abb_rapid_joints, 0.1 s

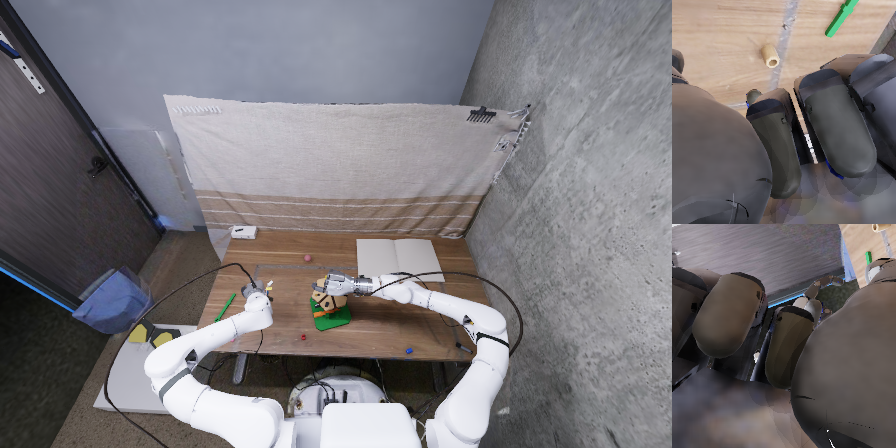R joints 33 -51 -107 -106 -65 3 -30, 531 111 308, 45 56 -69, 6 -79 -61, 42, tips -16 -141 237, -13 -188 237, 4 -138 136, 28 -137 128, 36 -151 114. L joints -53 75 130 -131 -28 73 13, 539 368 195, 0 -4 -100, 68 73 -3, 56, tips -61 137 223, -59 202 224, -24 140 124, -1 144 121, 16 150 113. Camera -42 73 1317, 67 -2 -74, -2 -100 1
T_ROB_R: MoveAbsJ [32.8,-50.8,-107.0,-106.4,-64.9,3.5,-30.4], vmax, fine, tool0;
T_ROB_R: g_MoveTo 41.6;
T_ROB_R: Set_thumb [-16.1,-141.0,237.5];
T_ROB_R: Set_index [-13.3,-187.8,236.9];
T_ROB_R: Set_middle [3.7,-138.2,136.1];
T_ROB_R: Set_ring [28.2,-136.9,127.8];
T_ROB_R: Set_little [36.3,-150.8,114.1];
T_ROB_L: MoveAbsJ [-53.2,74.8,130.4,-130.9,-28.3,73.3,13.2], vmax, fine, tool0;
T_ROB_L: g_MoveTo 55.7;
T_ROB_L: Set_thumb [-60.7,136.7,223.1];
T_ROB_L: Set_index [-59.2,202.2,223.9];
T_ROB_L: Set_middle [-24.2,140.1,124.4];
T_ROB_L: Set_ring [-0.8,144.2,121.4];
T_ROB_L: Set_little [16.0,150.4,113.2];

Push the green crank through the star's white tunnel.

T_ROB_R: MoveAbsJ [29.3,-54.5,-106.9,-112.8,-62.9,-2.8,-29.5], vmax, fine, tool0;
T_ROB_R: g_MoveTo 44.0;
T_ROB_R: Set_thumb [-16.0,-141.3,237.4];
T_ROB_R: Set_index [-13.1,-187.4,236.8];
T_ROB_R: Set_middle [3.6,-138.3,135.9];
T_ROB_R: Set_ring [28.3,-136.8,127.9];
T_ROB_R: Set_little [36.3,-150.9,114.0];
T_ROB_L: MoveAbsJ [-51.5,76.9,131.5,-127.1,-31.6,70.1,18.7], vmax, fine, tool0;
T_ROB_L: g_MoveTo 57.6;
T_ROB_L: Set_thumb [-60.6,136.8,223.1];
